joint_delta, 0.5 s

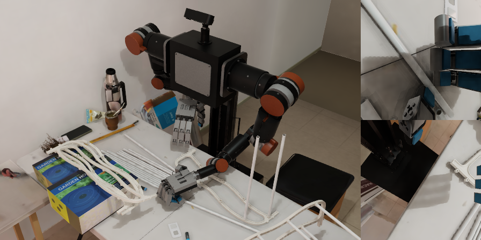R joints 81 -96 -18 87 -76 -80 -102, 43 -26 97, -23 -8 -97, -97 8 22, 142, tips -102 -34 149, -165 -202 126, -134 -219 125, -105 -236 123. L joints -75 -105 -83 80 -122 -20 -32, 451 188 14, 2 6 -100, 99 12 2, 0, tips -98 74 130, -84 91 118, -48 86 86, -23 101 75. Camera 1417 1106 1380, -62 -55 -56, -67 75 0

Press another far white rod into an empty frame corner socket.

R500500500500500500500501t500500500i500500500m500500500 L503525535545524545445500t500500500m500501502r500501502
